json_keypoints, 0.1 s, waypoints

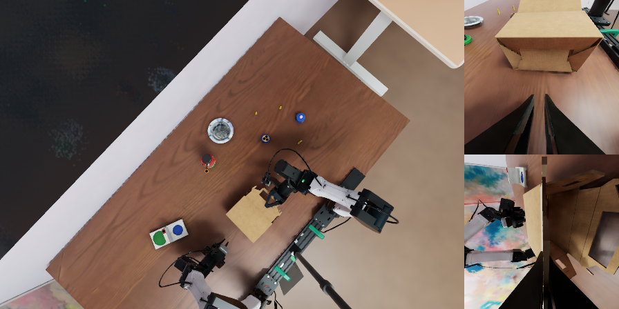R 228 -65 114, 7 87 -48, -10 -47 -88, 3. L 253 177 53, -1 -85 -53, -100 -1 4, 14. Camera 358 -5 1345, 10 -9 -99, -75 -66 -1
{"right": {"points": [219.2, -170.3, 172.0, 229.1, -59.9, 124.5, 226.7, -70.8, 104.3]}, "left": {"points": [254.4, 278.9, 116.6, 235.6, 176.7, 54.1, 269.9, 176.9, 52.9]}}

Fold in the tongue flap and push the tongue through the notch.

{"right": {"points": [229.7, -150.4, 205.2, 237.5, -45.8, 146.0, 237.2, -57.1, 129.5]}, "left": {"points": [252.6, 280.9, 131.3, 234.7, 181.0, 65.1, 267.8, 181.0, 64.5]}}
